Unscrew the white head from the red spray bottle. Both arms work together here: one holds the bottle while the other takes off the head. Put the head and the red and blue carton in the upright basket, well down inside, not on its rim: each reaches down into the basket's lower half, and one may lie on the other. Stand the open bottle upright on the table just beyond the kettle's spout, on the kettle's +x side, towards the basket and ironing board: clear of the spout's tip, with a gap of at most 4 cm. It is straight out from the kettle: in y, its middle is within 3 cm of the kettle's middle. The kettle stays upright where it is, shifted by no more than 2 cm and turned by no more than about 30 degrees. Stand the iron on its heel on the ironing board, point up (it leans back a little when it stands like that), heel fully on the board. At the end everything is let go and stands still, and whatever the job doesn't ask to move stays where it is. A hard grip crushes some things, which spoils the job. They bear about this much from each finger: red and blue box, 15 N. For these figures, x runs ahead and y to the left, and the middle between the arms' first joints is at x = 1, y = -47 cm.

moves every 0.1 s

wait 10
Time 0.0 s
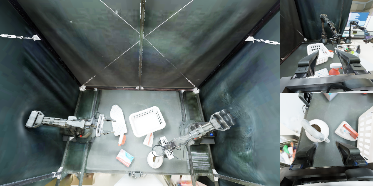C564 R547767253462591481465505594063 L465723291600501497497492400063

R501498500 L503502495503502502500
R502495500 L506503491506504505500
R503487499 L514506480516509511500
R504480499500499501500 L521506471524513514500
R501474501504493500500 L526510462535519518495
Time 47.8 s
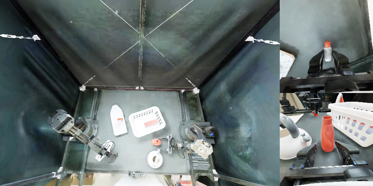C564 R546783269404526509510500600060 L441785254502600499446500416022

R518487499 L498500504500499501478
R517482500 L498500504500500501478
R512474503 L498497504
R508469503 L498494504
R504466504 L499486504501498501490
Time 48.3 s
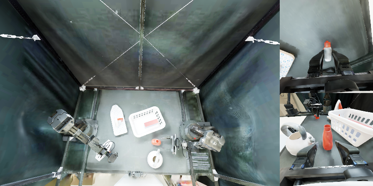C564 R552773268404525509509500600060 L440784254500600500446500416022

R503467502 L502477503
R503471501 L512464504500492498490
R503475501 L518457508500487497490
R501483500 L529453515500480496490
R500489499 L536451521500475496490
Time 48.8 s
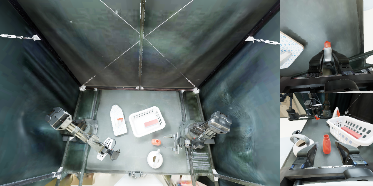C564 R553761269404525510510500599060 L446771258500600502461502408022

R500495499 L543453527500472495490
R500498499 L547454531500472494490
L549459534500472494490
R499500498 L549463536500472495490
R499500497 L550468539501472496490
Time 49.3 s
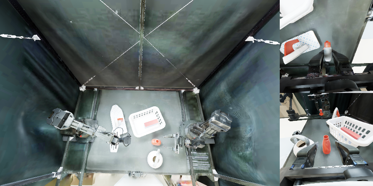C564 R553760270404525510510501599060 L466755271505600504504504400022

R499500498 L551471540501472496490
R499500498 L552475541501470497490
R499500497 L552478542501468498490
L551483544499466499490
R499500497 L550485545498466499490
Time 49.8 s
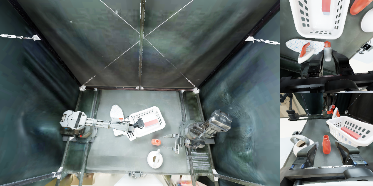C564 R553760270404525510510501599060 L489748288502600507550505414022

R499499497 L548491547496465499490
L547494547495466499490
R499500498 L539499543495471499490
R499500498 L532501538496476498490
R499500498 L521499526497483498490
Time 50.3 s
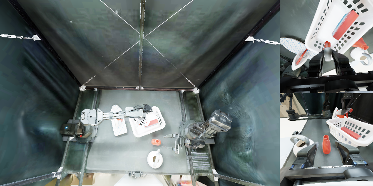C564 R553760270404525510510501599060 L507752306499600500583501444022

R499500498 L513496517498489498490
R499500498 L506492509500495498490
R499499498 L503488505500498497490
L501487504500499497490
L500487504500499497490
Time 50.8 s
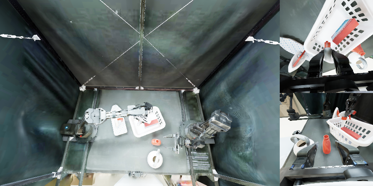C564 R553761269404525509510500600060 L509754308498600499586501450022

L500487504500499497490
L500487505
L500486505501499497490
L500486505501499497490
L500487505
L500487504
L500486504500499497490
L500487504
L499487504
L500487505
L500487505
L499486505
L499486505
L499487504
L499487505
L499487505
L499487505
L499487505
L500487505
L499487504
L500488502
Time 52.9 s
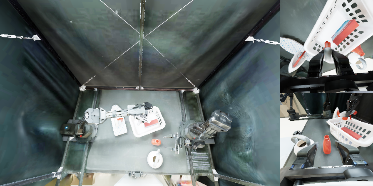C564 R553760269404525509510500600060 L509754309499600499587501450022

L500488501
L500488501
L499493502501501498490
L497499502501503498490
L495511504501505498490
L492523506500507498490
L493532506500506499490
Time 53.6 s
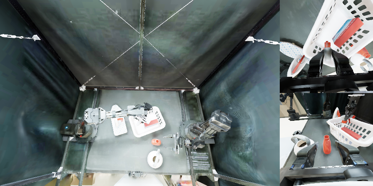C564 R553760269404525509510500600060 L509761310500600499584500446022

L494535506500503499490
L496534503
L496534501
L496530501
L496525501
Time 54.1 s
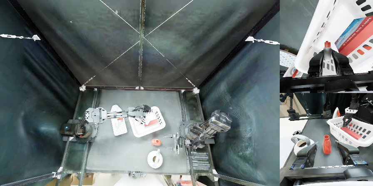C564 R553760269404525509510500600060 L509775311501600499583498445022

L497517501
L496512501
L496507501
L495504501
L496503501500501501514
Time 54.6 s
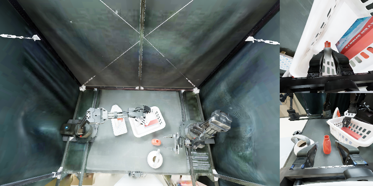C564 R553760269404525509510501600060 L509778311502600499583498445022

L496502501500501501510
L496502501500501501508
L496502501
L496502501
L496502501
L496494501
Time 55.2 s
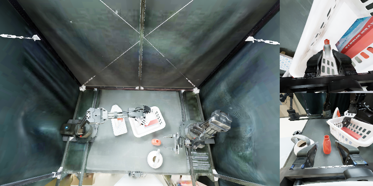C564 R553760269404525509510501600060 L509778311501600499583498444031

L496486501
L497466501
L501447502
L503432502501500497500
L503427502501500497500
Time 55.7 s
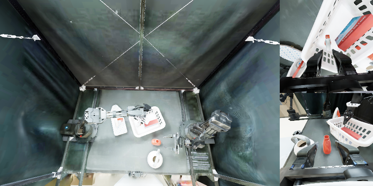C564 R553760269404525509510501600060 L507764311498600499583501444031

L502433501501500497500
L502439501501500497500
L501453501500500497500
L501465500
L500478501
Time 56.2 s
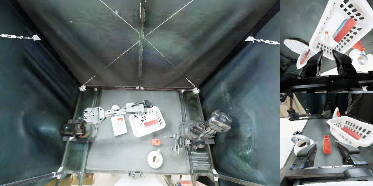C564 R553760269404525509510501600060 L508747311498600499583501444031

L500485501
L500489501
L501489501
L501489501
L500491501
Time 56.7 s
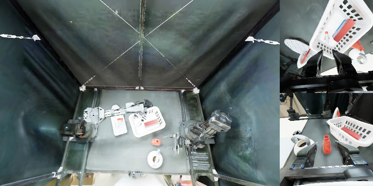C564 R553760269404525509510501600060 L508746311499600499583500444031

L500492500
L500492500
L500492500
L500492500
L500492500
L500492500
L500493500
L500495500
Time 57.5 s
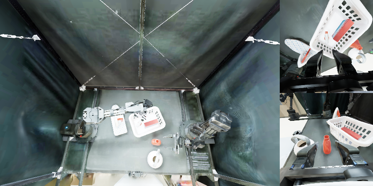C564 R553760269404525509510501600060 L508744311500600499583499444031

L500498500
hold
hold
hold
hold
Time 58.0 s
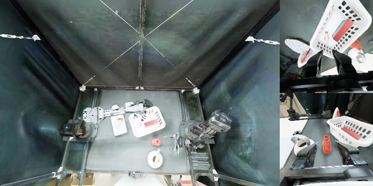C564 R553760269404525509510501600060 L508744311500600499583499444031

hold
hold
hold
hold
hold
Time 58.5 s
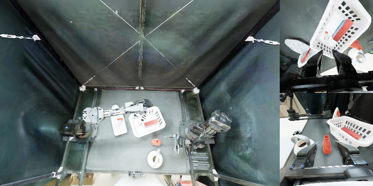C564 R553760269404525509510501600060 L508744311501600499583499444031

hold
hold
hold
hold
hold
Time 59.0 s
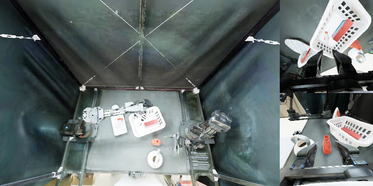C564 R553760269404525509510501600060 L508744311501600499583499444031

done
